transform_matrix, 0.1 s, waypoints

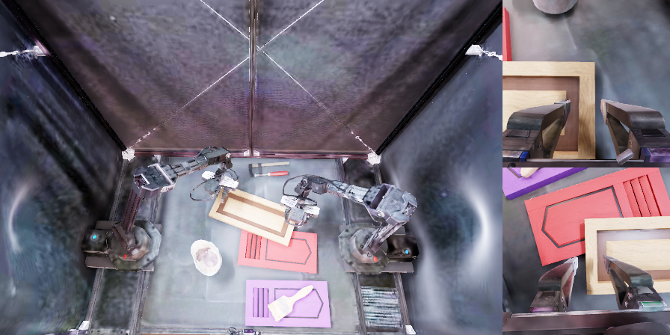R 87 -178 75, -53 17 -83, 35 94 -3, 42. L 197 142 58, -57 19 -80, 34 94 -2, 37. Camera -217 4 1241, 43 0 -90, 1 -100 1
right matrix: -0.772 0.352 -0.529 0.087 0.311 0.935 0.169 -0.178 0.555 -0.034 -0.831 0.075; gripper: 0.042
left matrix: -0.747 0.344 -0.568 0.197 0.289 0.939 0.188 0.142 0.598 -0.023 -0.801 0.058; gripper: 0.037

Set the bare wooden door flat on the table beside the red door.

right matrix: -0.767 0.353 -0.536 0.086 0.306 0.935 0.178 -0.173 0.564 -0.027 -0.825 0.067
left matrix: -0.753 0.348 -0.558 0.200 0.298 0.937 0.182 0.141 0.586 -0.029 -0.810 0.055; gripper: 0.038
